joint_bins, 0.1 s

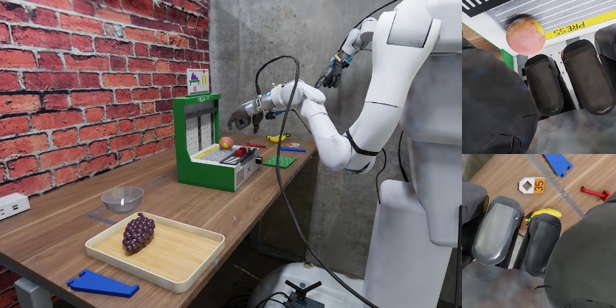R joints -150 -56 108 -134 47 -63 20, 319 -529 325, 30 49 -82, -27 87 42, 94, tips -33 -104 249, -34 -216 249, -3 -137 150, 18 -140 143, 34 -152 127. L joints 46 12 50 -124 97 56 -46, 514 -32 186, 25 -31 -92, 91 41 11, 87, tips -57 117 239, -60 219 238, -19 146 142, 0 150 132, 19 159 122. Camera 42 970 418, 45 -85 -28, -88 -47 0

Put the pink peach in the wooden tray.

128 128 128 128 128 128 128 255 128 128 128 128 128 128 128 128 128 128 128 128 128 128 128 127 126 129 130 130 129 127 244 128 128 128 128 128 128 128 128 128 128 128 128 128 128 128
